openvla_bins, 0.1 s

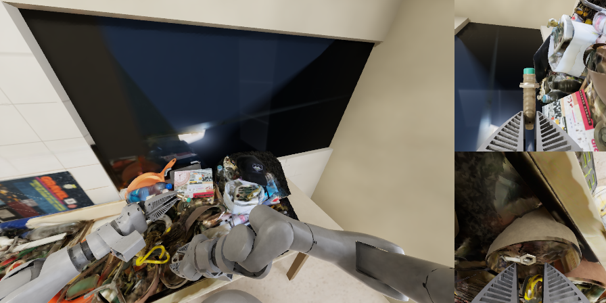R -176 378 458, -66 51 55, -28 51 -81, 32. L -206 173 509, 60 -32 73, 1 92 40, 13. Base. Camera 711, 0 -86 -50

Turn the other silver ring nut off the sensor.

131 125 126 129 126 131 104 128 128 128 128 128 128 0 128 128 128
